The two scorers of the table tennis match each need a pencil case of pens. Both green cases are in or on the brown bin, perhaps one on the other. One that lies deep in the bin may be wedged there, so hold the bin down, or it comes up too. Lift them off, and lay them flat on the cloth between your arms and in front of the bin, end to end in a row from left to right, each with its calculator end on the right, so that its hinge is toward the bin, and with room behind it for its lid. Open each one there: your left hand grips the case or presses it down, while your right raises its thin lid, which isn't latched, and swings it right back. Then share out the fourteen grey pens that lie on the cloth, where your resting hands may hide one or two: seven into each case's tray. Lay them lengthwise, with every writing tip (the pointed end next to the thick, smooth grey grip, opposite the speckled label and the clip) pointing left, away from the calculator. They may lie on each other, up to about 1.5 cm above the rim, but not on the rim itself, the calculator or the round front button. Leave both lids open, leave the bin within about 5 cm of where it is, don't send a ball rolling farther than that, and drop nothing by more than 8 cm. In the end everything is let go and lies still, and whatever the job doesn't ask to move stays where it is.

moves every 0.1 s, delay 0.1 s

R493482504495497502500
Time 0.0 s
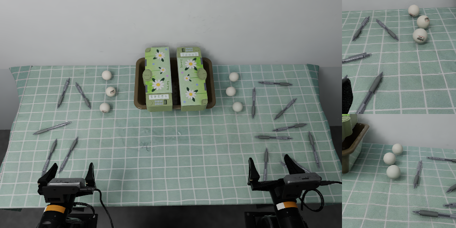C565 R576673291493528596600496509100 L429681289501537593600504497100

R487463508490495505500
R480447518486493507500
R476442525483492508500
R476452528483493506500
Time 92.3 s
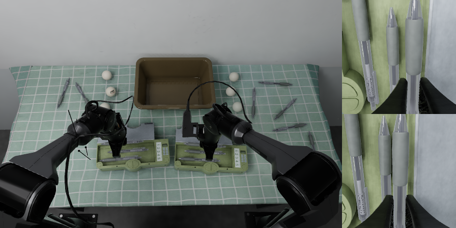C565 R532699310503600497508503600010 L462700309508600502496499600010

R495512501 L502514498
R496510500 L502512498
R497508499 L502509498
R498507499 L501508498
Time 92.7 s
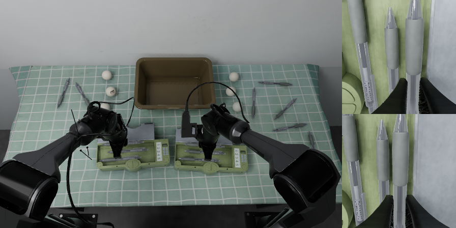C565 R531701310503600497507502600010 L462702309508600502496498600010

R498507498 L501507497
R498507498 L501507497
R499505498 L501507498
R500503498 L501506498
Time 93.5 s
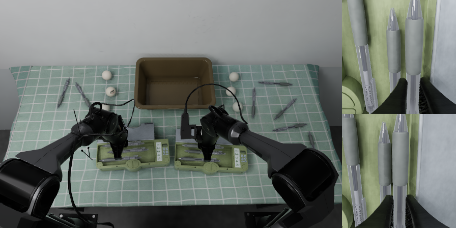C565 R531703310503600497507502600010 L462704308508600501496499600010

R500500500499500500509 L501500500500501500508
R500499501499500500509 L500500500500501500508
R503484500500501500506 L498486502501502500506
R506469499 L496473505501503500500
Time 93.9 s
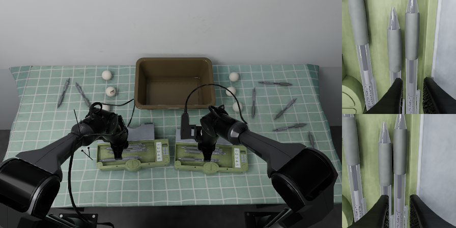C565 R531703310503600497506503600018 L462704308508600501496499600017

R519469496499505499500 L489471515502508501500
R533477493499508497500 L481475522502513503500
R542488491498510496500 L474484527502516504505
R546496488497511495500 L471491530502518505505
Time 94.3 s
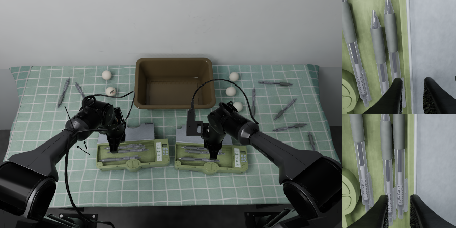C565 R537695309504600497511502599018 L460697313508600503503496600018

R546498488497511495506 L470496530502519506500
R546498488498511495506 L470497531502519506500
R545498488498511495500 L469497531502519506500
R545499487498511495500 L469497531502519506500
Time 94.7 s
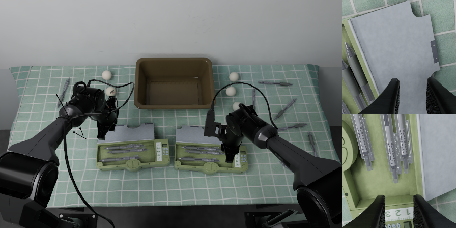C565 R552695306508599494523504597023 L452696324505600505523494597022

R545499487497510495500 L469497531502520506506
R546499487497510495500 L469496531502520505506
R546498487498510495505 L469496531502519505505
R546498486498510496505 L469496531502519506500
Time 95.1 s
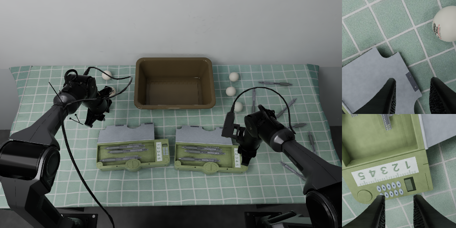C565 R566696303513599491535504594025 L443696334502600507543493590028

R545499486497510496500 L469496531502519506500
R544499486497510495500 L469496530502519506500
R544499486497510495500 L469496529502519505500
R544499486498510495500 L470496529502518505500
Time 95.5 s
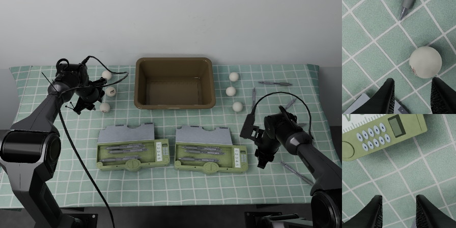C565 R581696300516598487546504589028 L434697345499599510560492580029

R543499486498509496500 L471496526501517505500
R541499487498509496500 L473496524501515505500
R536499490499507496500 L477495520501513505500
R531499491499506497500 L479495517501512504500
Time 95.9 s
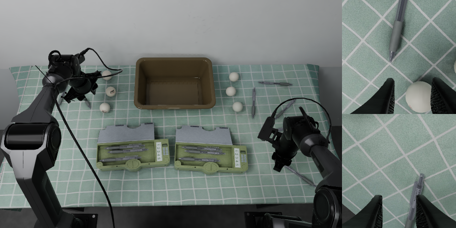C565 R595696296519597483555504583028 L426697354497599513573493568029

R525500492498505497500 L481495514501510504500
R522501494498505498500 L482495512501509503500
R518501495499504498500 L485495510500507503500
R517500497500503498500 L486495508500506503500
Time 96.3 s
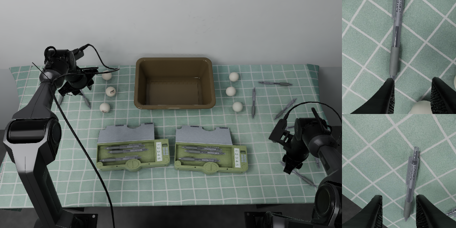C565 R603697293521596480561504579028 L422697359496599515580494559029

R515499499500503499500 L487495507500505502500
R513499499 L488495506500504502500
R509499500 L489495504500503502500
R509498501501502499500 L490495503500503502500
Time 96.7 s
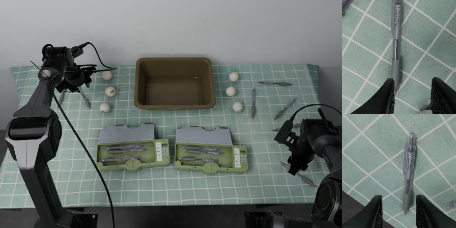C565 R607697292521595478563504578028 L420697362496599515583495555029

R510498501 L489495504500504502500
R511499501500502498500 L488495505501504502500
R512499501 L488495505501504502500
R509498502 L490495504500503502500
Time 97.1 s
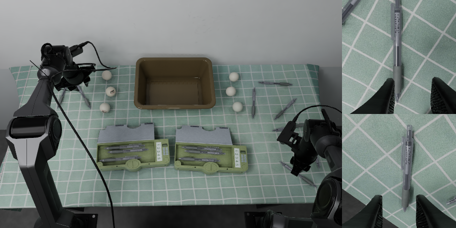C565 R609697291521595477564504577028 L418697364496599516585495552029

R506498503 L492495502
R504498503 L493495500
R504498503 L493495499
R504498503 L493494499
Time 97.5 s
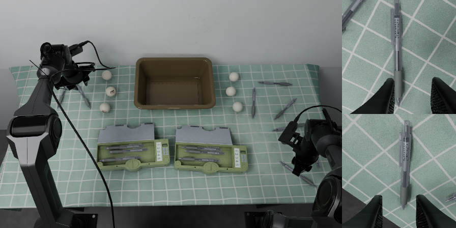C565 R610697291521595477564504576028 L417697364496599516586496551029

R504498503 L493494499
R503498502 L495495499
R501499501 L497496500
L498497500
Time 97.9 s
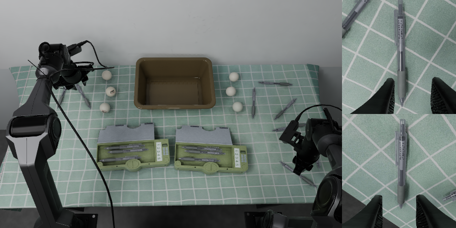C565 R611697291522595478565503576028 L416697364495599515586496550029

L499498500
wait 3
L499510499499499500500
L498522499498499500500
R505512495 L497532499496498499500
R509525491 L496539502496498499500
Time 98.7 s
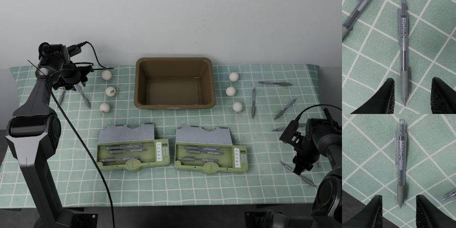C565 R611697292522595478565503576028 L416698363495599514586497550029

R511534488 L496540503496498499500
R511537487500499500500 L497537504497499499500
R508534490 L498532505
R505531492 L499527506
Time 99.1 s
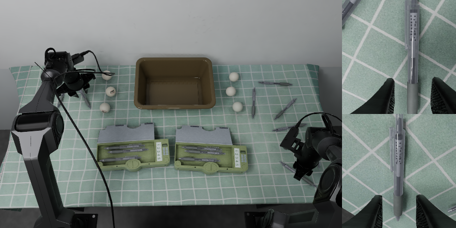C565 R615707289522595479564502577028 L414710363495600508586500551029

R503524496 L500522507
R502519498 L500520506
R500512497 L501516504
R498507496 L501511503
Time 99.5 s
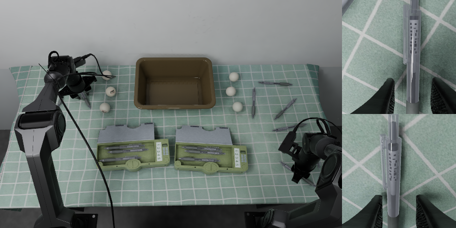C565 R617714289523595480563501578028 L414716364495600508586500551029

R497503495 L501507503
R497502494 L501505503
R497503494 L501505503
R497503494 L501505502
